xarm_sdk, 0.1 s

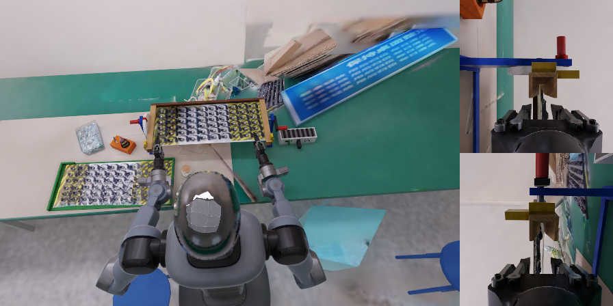R 554 -198 169, 98 20 -3, -3 0 -100, 32. L 567 279 168, 100 8 -3, 3 -1 100, 32. Camera -116 -39 1245, 47 -3 -88, -6 -100 0
right.set_servo_cartesian([554.4, -198.4, 168.9, -91.5, 0.1, -78.5])
right.set_gripper_position(263)
left.set_servo_cartesian([567.2, 278.9, 168.4, 91.5, -0.5, 94.4])
left.set_gripper_position(263)

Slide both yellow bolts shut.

right.set_servo_cartesian([553.4, -198.8, 168.1, -91.5, 0.2, -78.8])
right.set_gripper_position(278)
left.set_servo_cartesian([566.9, 279.1, 166.9, 91.6, -0.4, 94.3])
left.set_gripper_position(277)
